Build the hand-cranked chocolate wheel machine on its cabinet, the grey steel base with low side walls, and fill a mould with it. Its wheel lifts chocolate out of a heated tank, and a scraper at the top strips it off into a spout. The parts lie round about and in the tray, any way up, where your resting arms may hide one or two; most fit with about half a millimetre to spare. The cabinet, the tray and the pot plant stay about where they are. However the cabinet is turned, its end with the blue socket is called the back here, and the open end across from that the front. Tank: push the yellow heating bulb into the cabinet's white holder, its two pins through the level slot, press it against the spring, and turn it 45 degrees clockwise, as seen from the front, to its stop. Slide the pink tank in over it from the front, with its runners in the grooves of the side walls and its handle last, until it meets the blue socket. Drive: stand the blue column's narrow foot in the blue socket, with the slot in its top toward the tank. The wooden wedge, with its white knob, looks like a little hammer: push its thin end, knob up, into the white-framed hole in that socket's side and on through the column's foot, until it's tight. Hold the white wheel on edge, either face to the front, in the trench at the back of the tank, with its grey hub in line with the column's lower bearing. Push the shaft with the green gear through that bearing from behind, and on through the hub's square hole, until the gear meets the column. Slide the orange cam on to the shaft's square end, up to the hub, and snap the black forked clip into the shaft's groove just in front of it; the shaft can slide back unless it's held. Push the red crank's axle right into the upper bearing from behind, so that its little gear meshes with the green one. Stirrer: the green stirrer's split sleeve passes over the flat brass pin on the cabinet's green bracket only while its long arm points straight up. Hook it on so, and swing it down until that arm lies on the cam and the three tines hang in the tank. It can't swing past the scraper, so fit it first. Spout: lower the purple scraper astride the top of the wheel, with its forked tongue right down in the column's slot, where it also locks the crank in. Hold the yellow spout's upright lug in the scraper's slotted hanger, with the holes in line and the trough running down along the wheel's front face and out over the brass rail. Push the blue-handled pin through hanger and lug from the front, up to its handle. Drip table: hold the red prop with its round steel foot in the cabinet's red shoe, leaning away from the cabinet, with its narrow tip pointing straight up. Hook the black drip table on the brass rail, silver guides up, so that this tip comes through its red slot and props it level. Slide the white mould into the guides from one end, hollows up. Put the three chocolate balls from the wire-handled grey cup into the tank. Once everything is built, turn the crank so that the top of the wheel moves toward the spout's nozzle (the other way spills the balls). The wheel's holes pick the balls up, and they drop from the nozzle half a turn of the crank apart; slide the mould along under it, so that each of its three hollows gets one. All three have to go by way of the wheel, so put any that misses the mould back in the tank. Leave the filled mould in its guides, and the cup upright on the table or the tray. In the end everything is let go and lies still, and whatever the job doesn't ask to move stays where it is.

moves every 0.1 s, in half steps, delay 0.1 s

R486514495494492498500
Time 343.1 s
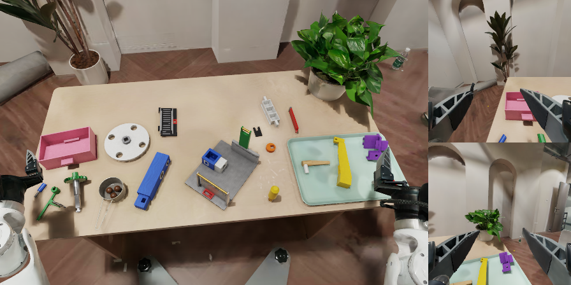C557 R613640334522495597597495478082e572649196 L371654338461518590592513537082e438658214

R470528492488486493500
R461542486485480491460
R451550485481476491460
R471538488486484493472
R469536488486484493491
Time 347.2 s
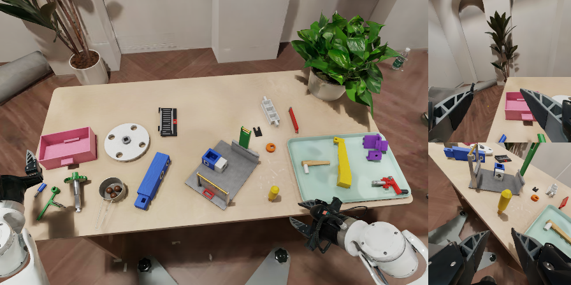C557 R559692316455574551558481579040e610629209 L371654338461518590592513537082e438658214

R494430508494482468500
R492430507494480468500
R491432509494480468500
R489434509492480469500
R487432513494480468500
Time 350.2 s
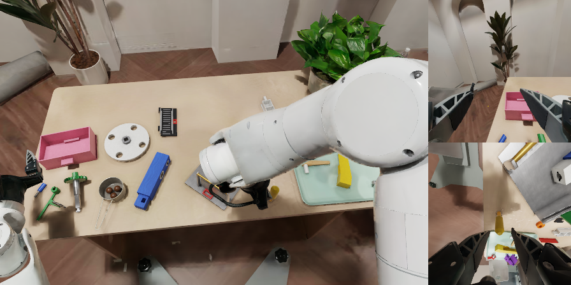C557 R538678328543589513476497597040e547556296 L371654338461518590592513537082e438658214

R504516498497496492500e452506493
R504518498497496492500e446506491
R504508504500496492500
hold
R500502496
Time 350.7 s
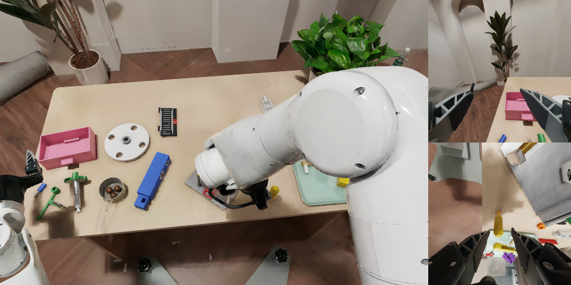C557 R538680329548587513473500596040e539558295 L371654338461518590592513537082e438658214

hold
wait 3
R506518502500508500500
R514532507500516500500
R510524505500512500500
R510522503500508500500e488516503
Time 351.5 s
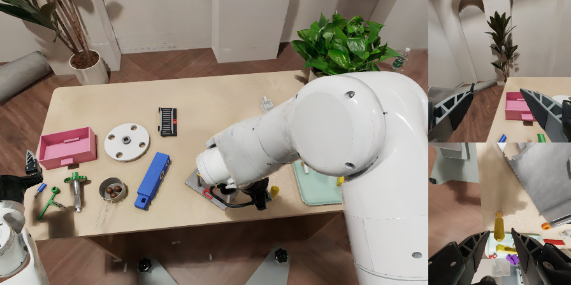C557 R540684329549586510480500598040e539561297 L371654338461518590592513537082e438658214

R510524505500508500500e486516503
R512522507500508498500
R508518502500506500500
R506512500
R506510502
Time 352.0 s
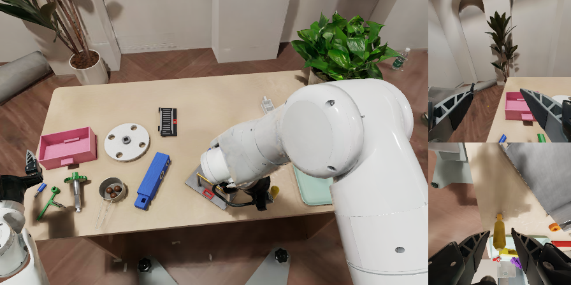C557 R542689330550586507486500599040e537565299 L371654338461518590592513537082e438658214

R506510502e490504499
R506512502e490506499
R506512504
R504510502
R502504500500500500460
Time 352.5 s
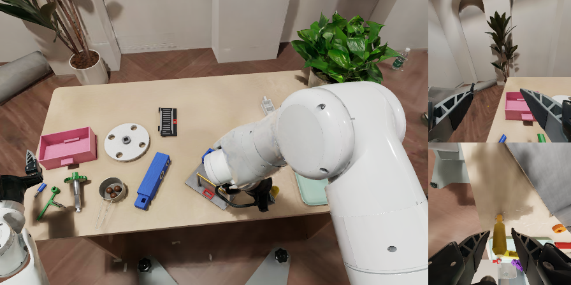C557 R544692330550586507486500599040e536567299 L371654338461518590592513537082e438658214

R500500502500500502460
R500500502500500502475
R500500502500500500477
R500500502500500500477
R500500502500500500477
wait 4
R498486500503502508490
R498470500507506516490
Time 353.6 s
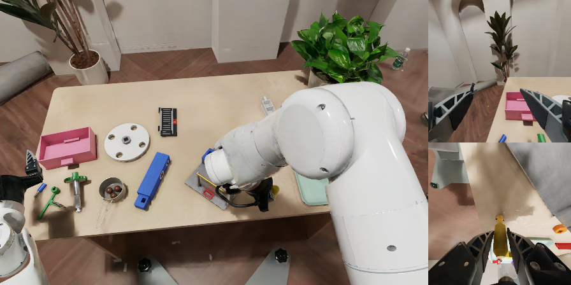C557 R544692330549587507487500599024e538566299 L371654338461518590592513537082e438658214

R498462502510508527490
R498464504514510533490
R496468504514512535490
R490470507514510535490
R481484511514510535490
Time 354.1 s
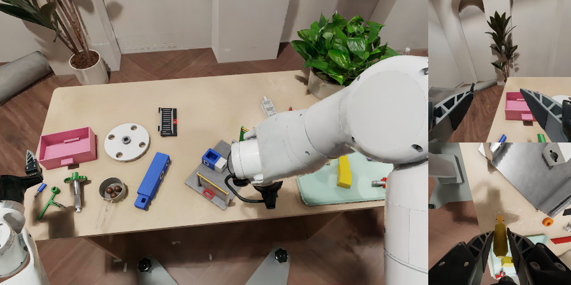C557 R543685331526596514495487599024e554556296 L371654338461518590592513537082e438658214

R477498515514512535490
R477508513512512535490
R477512511512510535490
R481518509512510535490
R484520507512512535490
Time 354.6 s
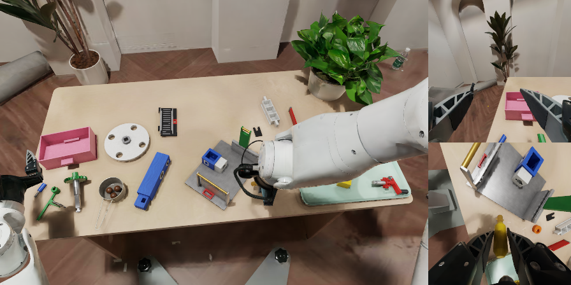C557 R536685335496597526510475596024e571556295 L371654338461518590592513537082e438658214

R484520507510512535490
R482520507510510533490
R483522509512510533490
R484522507512510535490e558556496
R486524505510512535490e556562496
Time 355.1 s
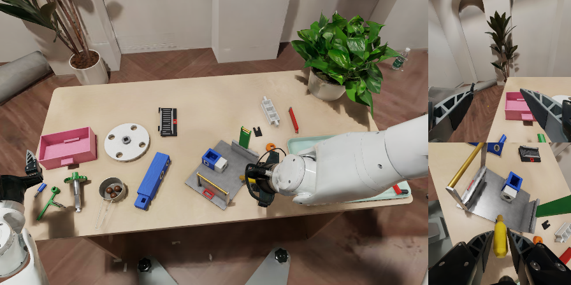C557 R530689339468587539527469591024e585566295 L371654338461518590592513537082e438658214

R483524509510514535490
R485524509510512533490
R485524509512510533490
R494518504507506518490
R496518502503506516490
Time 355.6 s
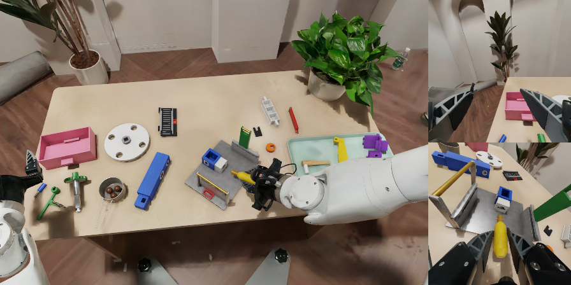C557 R526694342449569551544470585024e594581294 L371654338461518590592513537082e438658214

R487510511507506520490
R494516506507508518490
R496510502505504512490e512534495
R496512502503504512490
R494508508505506516490
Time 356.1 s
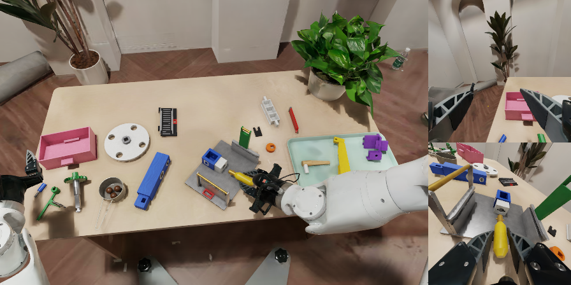C557 R524697343441558557551473581024e596589294 L371654338461518590592513537082e438658214

R494512506505506516490
R494512506505504512490
R498508502502502506490
hold
R498498502
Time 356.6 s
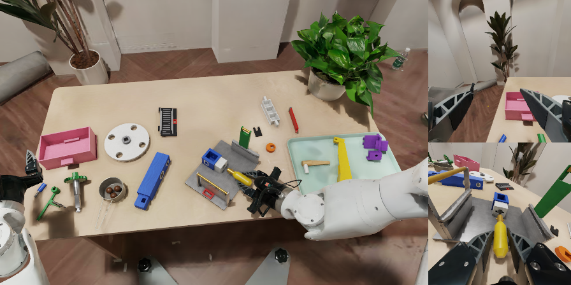C557 R523699344438550560556475579024e596596293 L371654338461518590592513537082e438658214

R498498502
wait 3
R496498504
R490500505
R488500507
R488500505500500498490
R490500505
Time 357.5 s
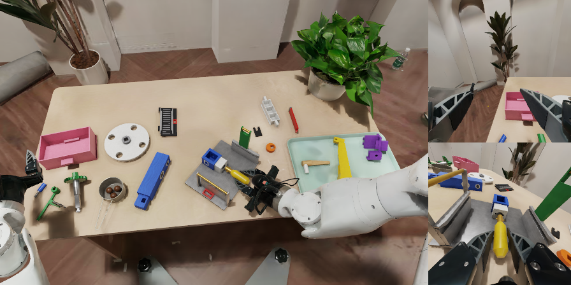C557 R521698346438550561557475578024e595596294 L371654338461518590592513537082e438658214

R492500503
R496500504
R496502502
R494500502
R494502502
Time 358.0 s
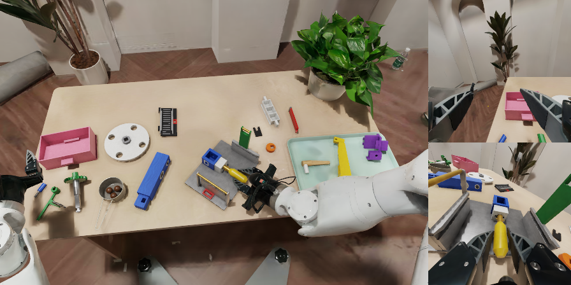C557 R519698347438550561557475578024e594596295 L371654338461518590592513537082e438658214

R496500504
R496500504
R494500504
R494500504
R496500504
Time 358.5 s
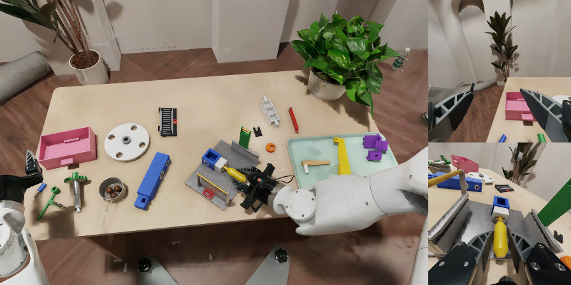C557 R518698347438550561557475578024e593597295 L371654338461518590592513537082e438658214

R496502504
R496500504
R496500504
R496500504
R494500504
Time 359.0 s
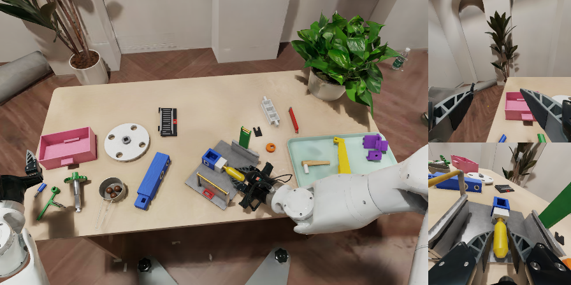C557 R517698348438550561557475578024e592597296 L371654338461518590592513537082e438658214

R494500504
R496500504
R496500504
R494500504
R500500500
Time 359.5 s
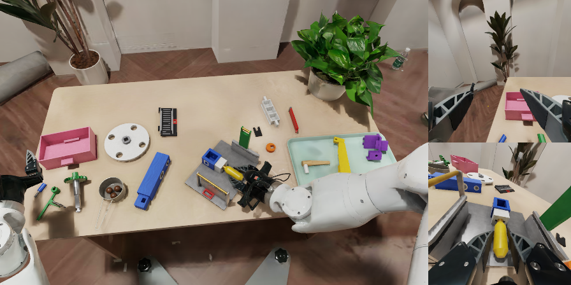C557 R516698349438550561557475578024e592597296 L371654338461518590592513537082e438658214

R500500500
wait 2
R498500500488500507490
R498500500477500515490
R498498502475500518490
R498498500475500518490
R500498500475500518490
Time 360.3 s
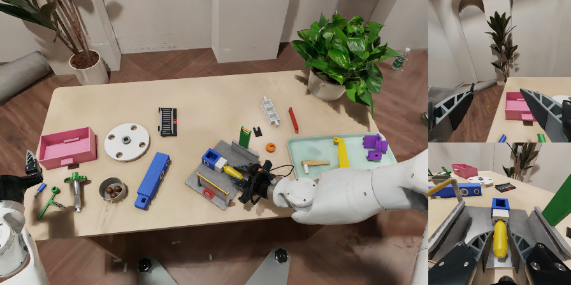C557 R516699349433552553559495581024e594597295 L371654338461518590592513537082e438658214

R498498500475498520490
R498498500475498520490
R498498500475500518490
R498498500475500518490
R498496500475500520490e511524489
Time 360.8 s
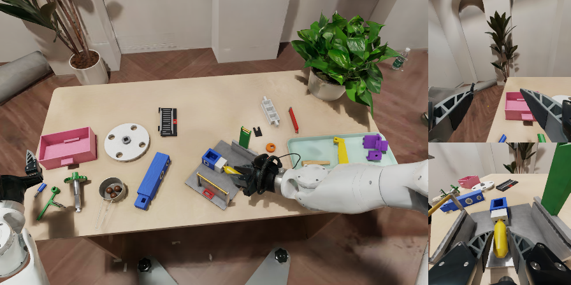C557 R516698349424551540557525578024e597600292 L371654338461518590592513537082e438658214

R496496500475500520490e507528490
R496498500477500521490
R496498500483498515490
R496496500487498511490
R494496500487500511490
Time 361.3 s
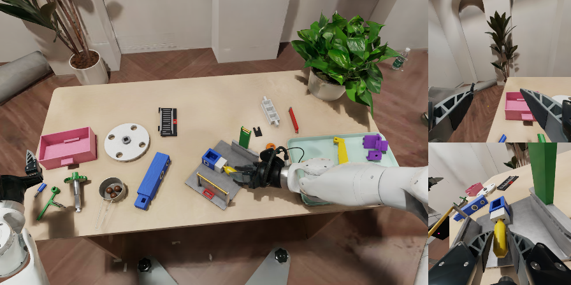C557 R516698349416546530552549570024e598605291 L371654338461518590592513537082e438658214

R494496500487500511490
R500500500500500500490
R500500500500500500490
hold
hold
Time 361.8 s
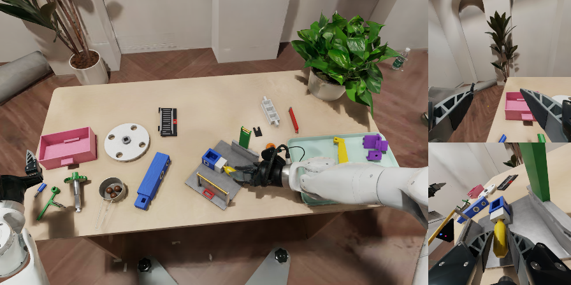C557 R516698349414544527550555567024e597606291 L371654338461518590592513537082e438658214

hold
hold
R500500500500500500514 L511512513496502498500
R500500500500500500507 L525524524494502496500
R514492495500500500505 L536534536492504494460
R531484490 L541540543491504491460
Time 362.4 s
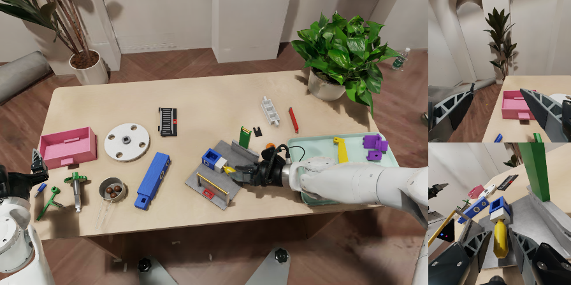C557 R516698349414544527549556567032e598606291 L374657341462521590593512536075e438659216

R526488494 L528528528494502494460
R524488496 L530528530494504494472
R529486490 L536538536490504493484
R535484490 L542540541490504493495
R539478492 L543540543491504491500
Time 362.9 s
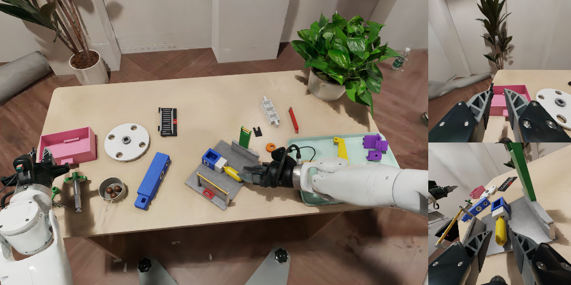C557 R523695346414543527549556567032e603603287 L383665350467530589594509532020e439660222

R542472495 L543542545489504491500
R544470497 L543542545491504491500
R546458507e534482466 L541542543491504491500
R547448515e532482466 L541544543489504491500
R545444523 L537538542490504493500
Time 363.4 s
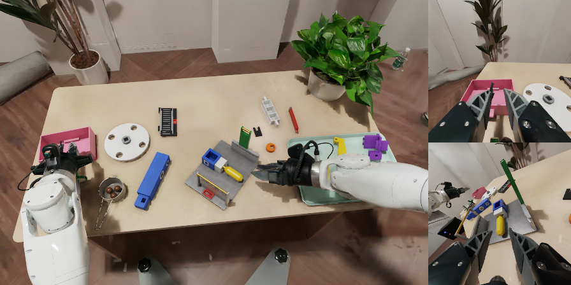C557 R533687345414544526549556567032e610598281 L393676361472540587596504528019e441660232

R541444521 L530534538492504494500
R541442523 L522532535492502494500
R541442525 L518530533492502494500
R542442527 L512524531494502496500
R542442527 L502520528494502496500
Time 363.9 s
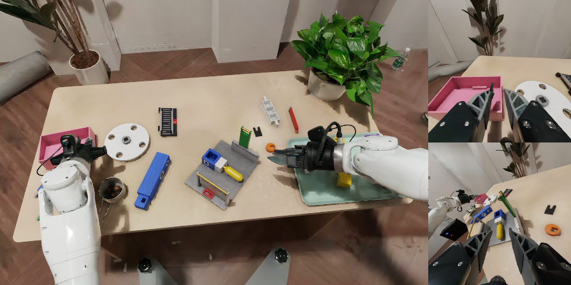C557 R543673350414544526549556567032e614593275 L399684370477547585597501526019e441660241

R538446526 L499516524496502496500
R533454522e511498483 L497508512
R527462518e509502487 L500504504
R523472513
R517480509
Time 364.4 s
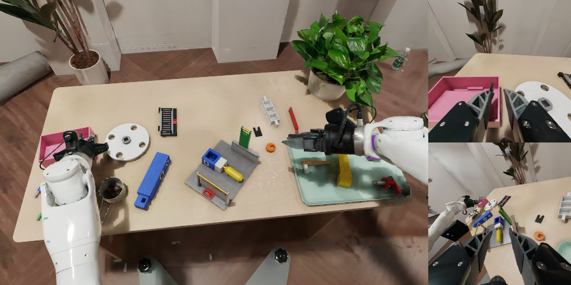C557 R551661355414544527549556567032e617590272 L399686374478550584597499525019e440659245

R511484509
R510488507
R510488507
R512486507
R512486507
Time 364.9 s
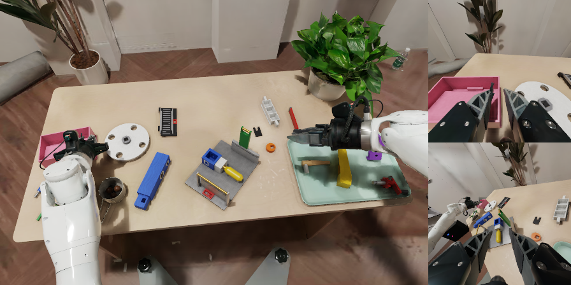C557 R554658356414544527549556567032e617590271 L399686374479550584597499525019e440659245

R512488507
R510490507
R506494504
hold
hold
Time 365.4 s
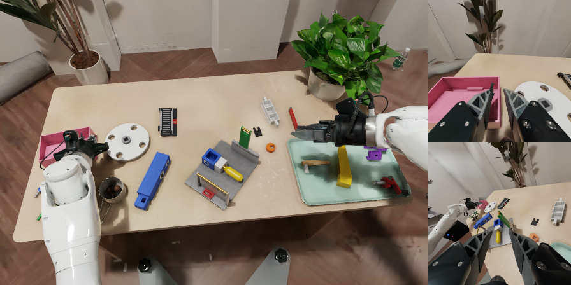C557 R555656358414543527549556567032e617589271 L399686374479550584597499525019e440658246

hold
L495510518
L492520534498498502500
L495518522
L495514518
L493516522
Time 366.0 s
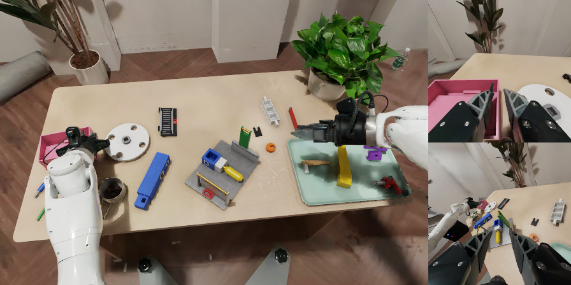C557 R555655358414544527549556567032e617589271 L398689379478550584597500526019e440657250

L493514522
L495512516
L495508510
L495508510
L495508510
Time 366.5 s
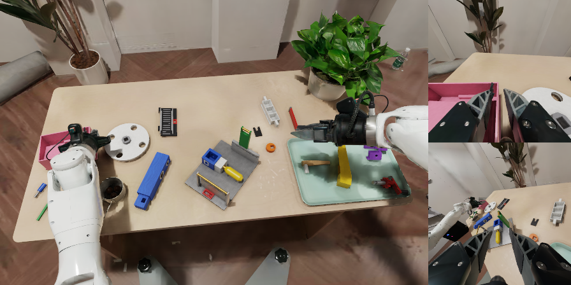C557 R556655358414544527549555567032e617589271 L397692383478550584597500526019e439655255

L495508512
L495508512
L498506508
L500504502500498500480
L500502500500498500480
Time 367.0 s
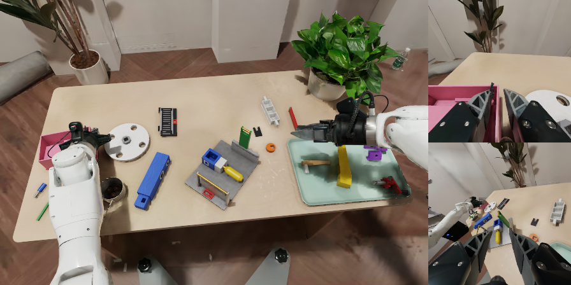C557 R556655358414544527549555567032e617589271 L396693386478550584597500526013e438654258

L500502500500500500494
hold
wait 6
R480492501500498498500 L500480500498502506497
R462482502500496496500 L500458500497506512497
R442468504502492496481 L512436497499512520497
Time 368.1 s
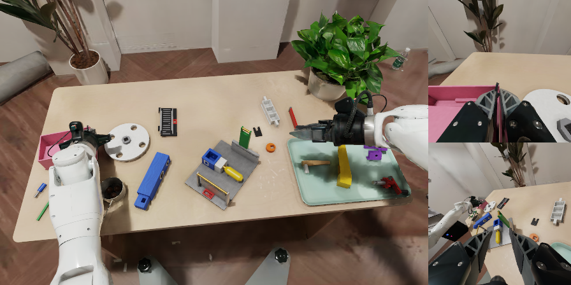C557 R554655358415545527550555567032e617588272 L396692385477551583597503525003e438654257

R433464508504490494481 L525430492498516526497
R450472505504492496490 L526450494501512520497
R450472505502494496500 L531460492501510518497
R441470506502494494500 L537462484497512520497
R430462506504490496500e485496521 L541456485499514522497
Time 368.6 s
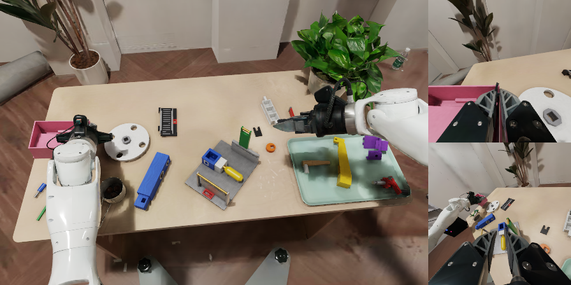C557 R540649359416549523549551570013e614585275 L401681382476549584597521515003e435655252

R432464504502490494500e483498523 L543456485499516522497
R432470504502492494500 L547462481497516522497
R428468504502490494500 L545460483499514522497
R456478501502494498500 L531474490501508514497
R456476505502494498500 L531474490499510514497
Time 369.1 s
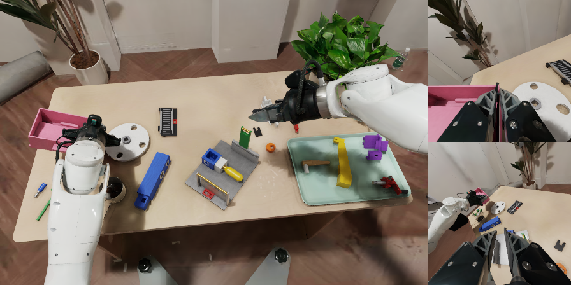C557 R524641360417553518547547575013e609583281 L411672378477547585592539503003e431655245

R445474507500494494500 L539470482497512520497
R430462506504490494500 L549460483499514522497
R456476503504494496500e481498519 L533476490499510512497
R458478505502496496500e479502519 L531476488499510512497
R444476504500494496500 L539472482499512520497
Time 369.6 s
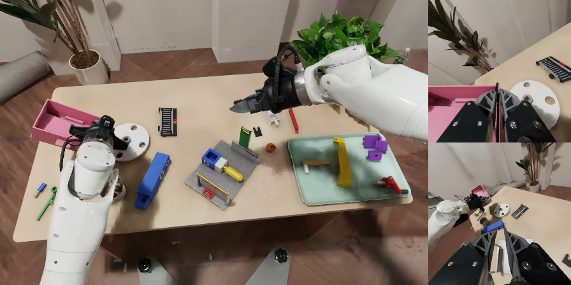C557 R513635361419557515545544578013e604580286 L418667374477547585585552495003e427654242

R430468504502490494500 L551464481499516522497
R456480503502494496500 L533476488499510512497
R456478505502494498500 L531476488499508512497e496498496
R445474507500494494500 L539474480497512520497e490494495
R428466505502492494500 L551466479499516520497
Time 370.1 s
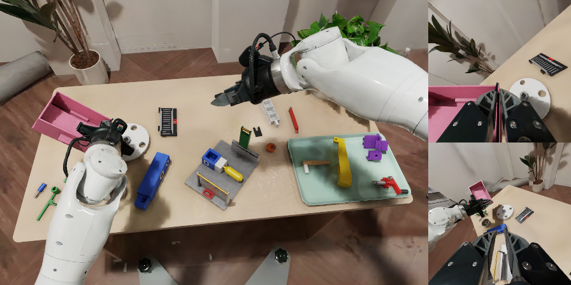C557 R500630362421561511543542580013e596577292 L426661370478545586575564486003e423653240

R454476505504494498500e469496518 L533478488499510512497
R456480503502494496500 L535478488499508512497
R443480506500494494500 L541470483499512520497
R426472503502492494500 L551464479499516522497
R426470505502492494500 L556464477497516524497e512508503
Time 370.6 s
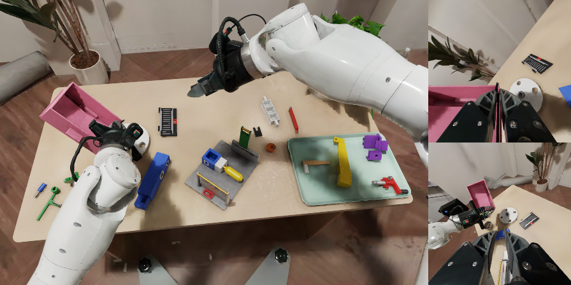C557 R486624364424564507540538583013e584574298 L435656365479544587562575477003e418650240

R426474505502492494500 L564464476496518526497
R442482502502492496500 L553472481499514516497
R456500501502494498500 L553472479499514518497e512506507
R464514504502496496500 L560472476497516524497e509502513
R470518500 L557476482499514516497
